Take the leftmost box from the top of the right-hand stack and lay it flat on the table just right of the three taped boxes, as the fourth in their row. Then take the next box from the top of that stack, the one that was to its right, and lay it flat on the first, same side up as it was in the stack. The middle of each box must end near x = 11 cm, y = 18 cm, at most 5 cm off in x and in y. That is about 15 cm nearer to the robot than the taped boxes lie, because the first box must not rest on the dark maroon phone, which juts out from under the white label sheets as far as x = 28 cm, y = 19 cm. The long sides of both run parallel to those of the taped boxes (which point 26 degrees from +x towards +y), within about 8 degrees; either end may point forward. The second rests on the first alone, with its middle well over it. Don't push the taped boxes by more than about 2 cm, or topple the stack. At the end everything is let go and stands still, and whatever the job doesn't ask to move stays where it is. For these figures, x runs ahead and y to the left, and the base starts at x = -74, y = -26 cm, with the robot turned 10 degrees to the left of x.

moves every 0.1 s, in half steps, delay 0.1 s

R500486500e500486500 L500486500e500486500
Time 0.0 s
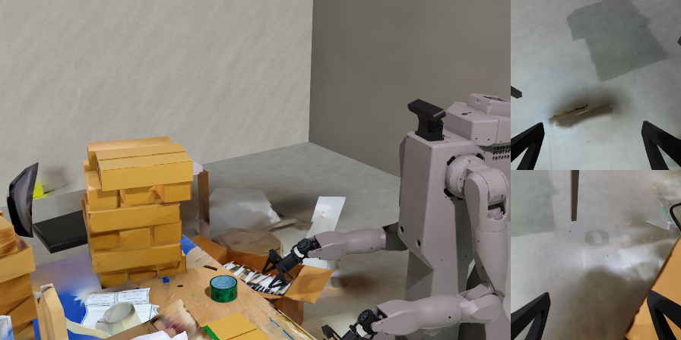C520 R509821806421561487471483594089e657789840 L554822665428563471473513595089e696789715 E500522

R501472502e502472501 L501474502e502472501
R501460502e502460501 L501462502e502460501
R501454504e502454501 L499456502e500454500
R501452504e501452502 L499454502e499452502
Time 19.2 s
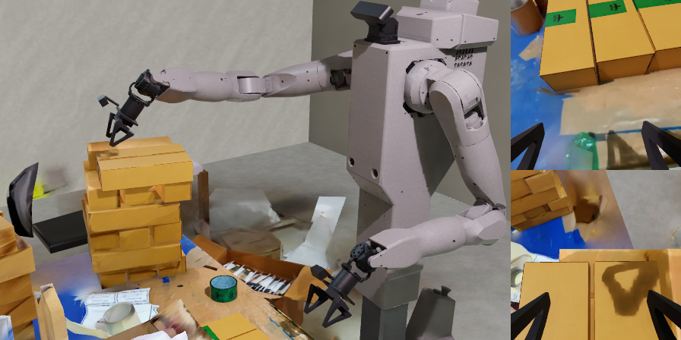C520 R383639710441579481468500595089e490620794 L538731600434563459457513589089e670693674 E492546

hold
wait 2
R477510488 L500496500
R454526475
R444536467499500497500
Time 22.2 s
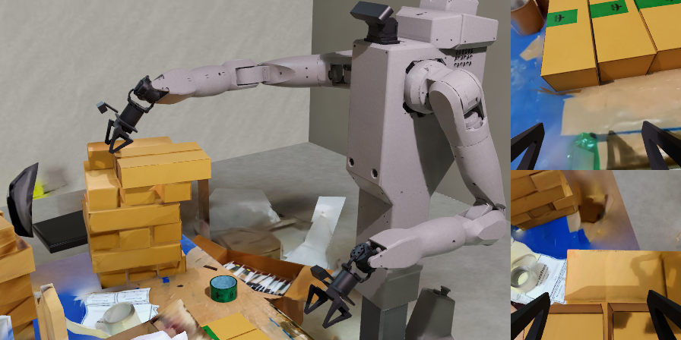C520 R383644706442579479467501594089e488609796 L538731600434563458456513589089e670693674 E492546

hold
hold
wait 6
R514492503499498508500
R527488507498496518500
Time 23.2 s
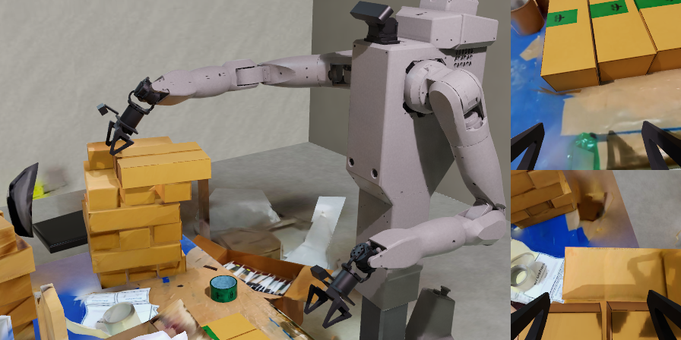C520 R384644706441578479466500594089e490609799 L538731600434563458456513589089e670693674 E492546

R546484519496492528500
R558482529498492535500
R564482534498492535500
R566482530497492537500
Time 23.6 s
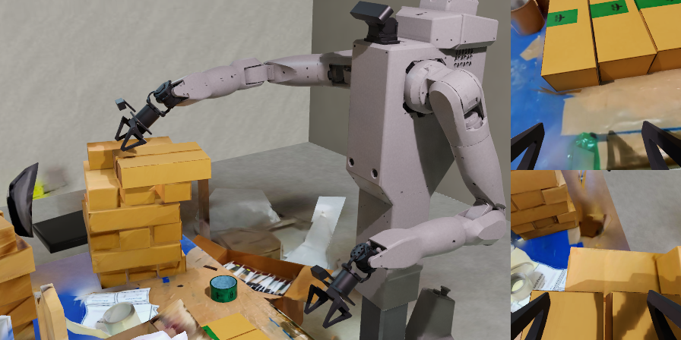C520 R394640709426562474462493592089e495610812 L538731600434563458456513589089e670693674 E492546

R565480525497490537500
R567482526497490537500
R567484526497490537500
R567486526497492537500
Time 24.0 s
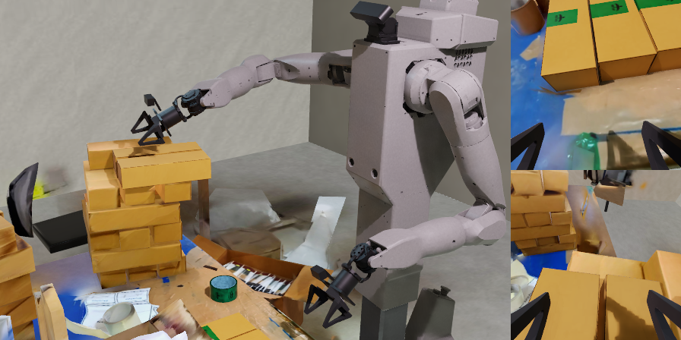C520 R408635713412535467459483590089e505610827 L538731600434563458456513589089e670693674 E492546

R567490526498490535500
R567490526498490535500
R569490527511488529500
R569494527521484524500
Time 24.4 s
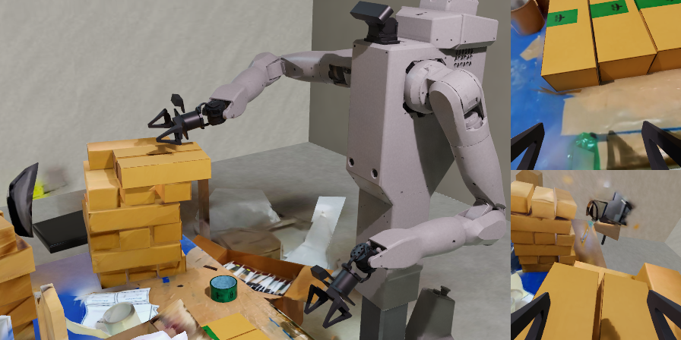C520 R421634718410515460457470585089e514608838 L538731600434563458456513589089e670693674 E492546

R570492525526482522500
R566492528526484522500
R568494529527484525500
R570498525527484525500
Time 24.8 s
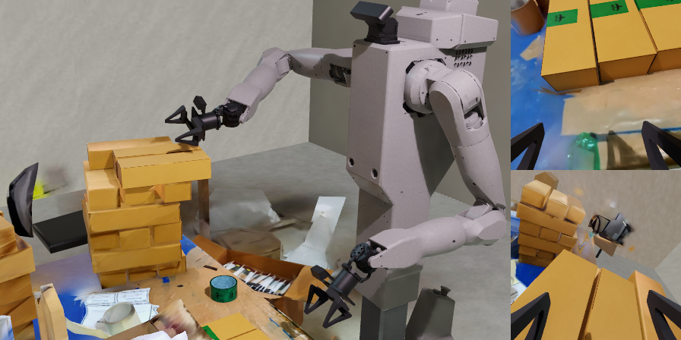C520 R435632722413507451455448572089e523605846 L538731600434563458456513589089e670693674 E492546

R571504527526484522500
R571504527526484522500
R570500529528484523500
R568502529528484523500
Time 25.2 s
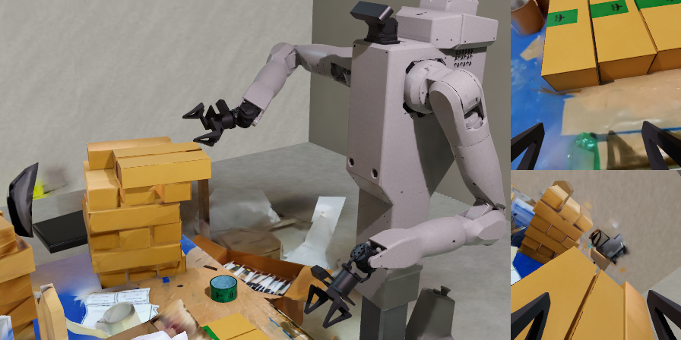C520 R447633726418503443457430558089e532601853 L538731600434563458456513589089e670693674 E492546

R563508527526484522500
R560516523526484522500
R548524519528488523500
R539528516530492523500
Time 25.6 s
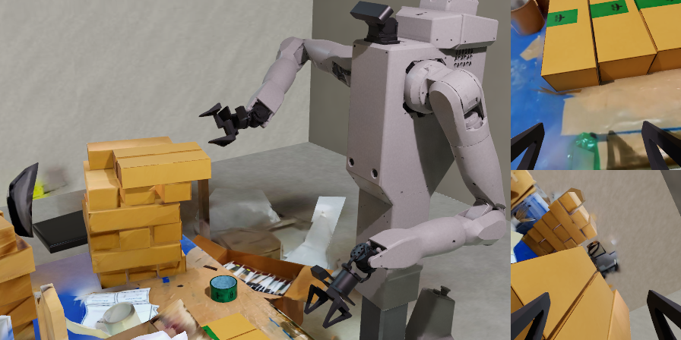C520 R460636730424501435468412536089e540597859 L538731600434563458456513589089e670693674 E492546

R528536512529498525500
R523540508529500525500e494492498
R518548502527500525500e486498493
R516556502532498528500
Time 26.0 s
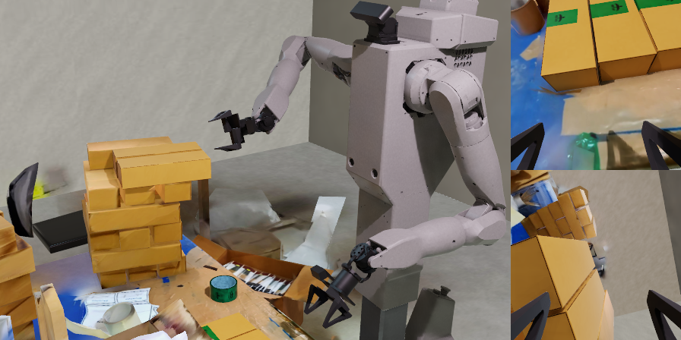C520 R463640732425500434481404522089e542597859 L538731600434563458456513589089e670693674 E492546

R516570503538498531500
R508570503534500525500
R492562497518500515500
R484568492506500506500
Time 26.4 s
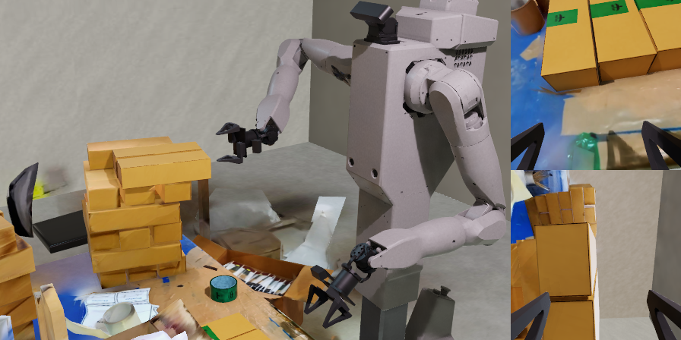C520 R466654732425500433499400501089e538600857 L538731600434563458456513589089e670693674 E492546

R480562491
R484550490
R492524493
R495506496
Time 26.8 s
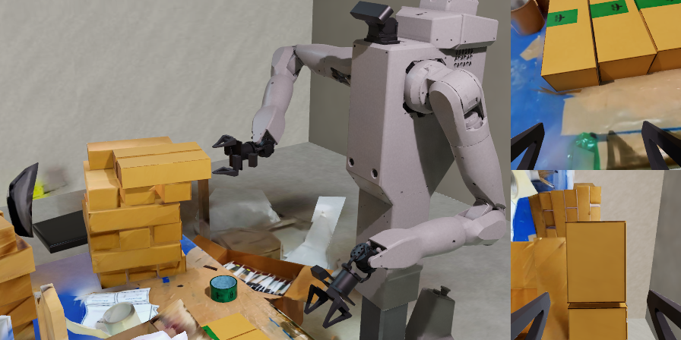C520 R463663730425500433499400501089e534605854 L538731600434563458456513589089e670693674 E492546

hold
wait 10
R482496485
R465496468
R457494459
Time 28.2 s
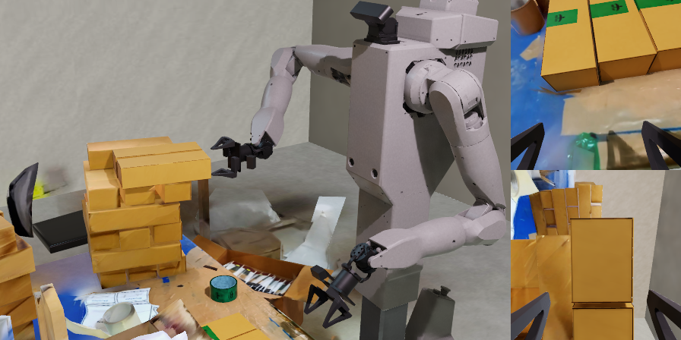C520 R460665730425501434499400499089e532607852 L538731600434563458456513589089e670693674 E492546

R466490458
R471490468
R483494483
R486496486
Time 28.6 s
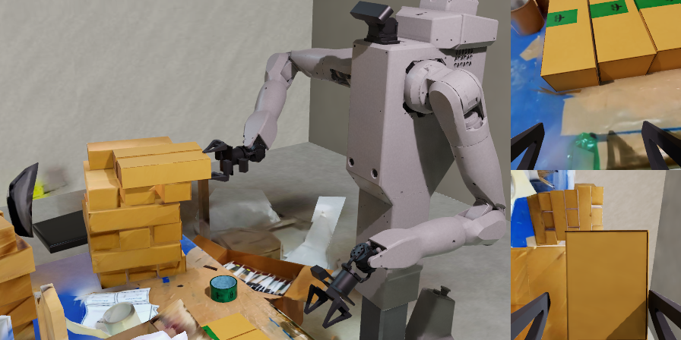C520 R454664723426500433499400500089e527611849 L538731600434563458456513589089e670693673 E492546

R486494486
R483494488
R486492485
R488494485
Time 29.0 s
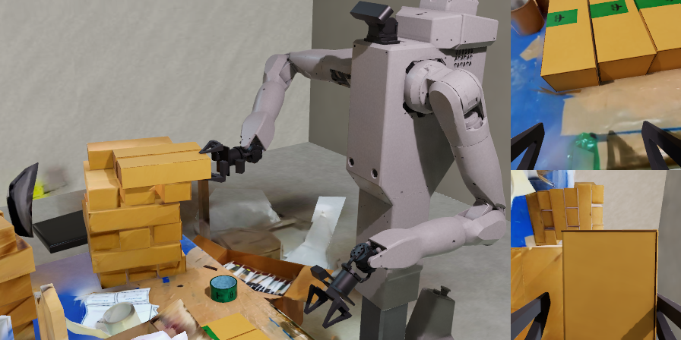C520 R452664721425500433500400500089e526612847 L538731600434563458456513589089e670693673 E492546

R488494487
R487492489
R490492492
R495494496500500500460
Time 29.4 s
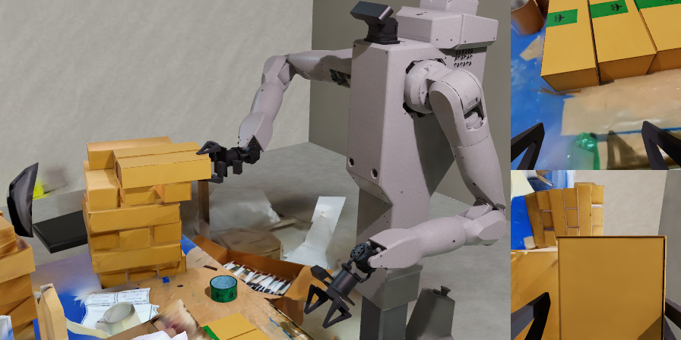C520 R450664720425500433500400500089e525613846 L538731600434563458456513589089e670693673 E492546

R499494497500500500460
R499498497501500498460
R500500500501500498460
R500500500501500498460
